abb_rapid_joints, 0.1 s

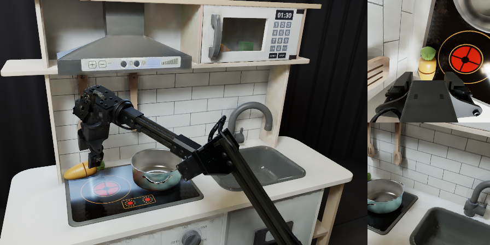R joints 31 43 -56 -8 84 111, 439 238 73, 34 7 -94, -92 -15 -35, 49. Camera -192 330 396, 83 -43 -37, -44 -90 4
MoveAbsJ [30.9,42.9,-55.6,-7.6,83.7,110.6], vmax, fine, tool0;
g_MoveTo 49.3;

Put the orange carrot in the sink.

MoveAbsJ [30.4,45.6,-55.5,-7.3,81.1,110.4], vmax, fine, tool0;
g_MoveTo 50.5;
